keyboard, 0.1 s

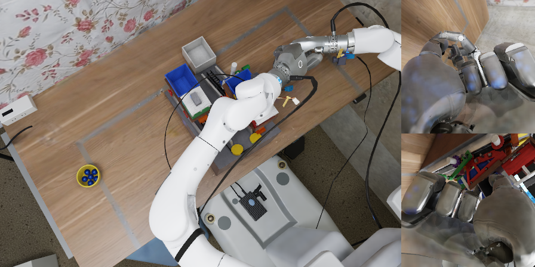R 257 945 427, -49 60 -63, 68 -19 -71, 20, tips -59 -147 235, -57 -176 236, -29 -143 139, -8 -143 134, 11 -149 126. L 243 907 437, -24 80 55, 71 -24 66, 8, tips -59 158 217, -58 173 218, -33 153 124, -12 156 120, 8 161 112. Camera 1205, 0 97 24, 100 0 0

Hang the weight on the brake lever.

R> s1 x20 L> a1 r1 z8 thumb -1 -1 1 index -1 2 1
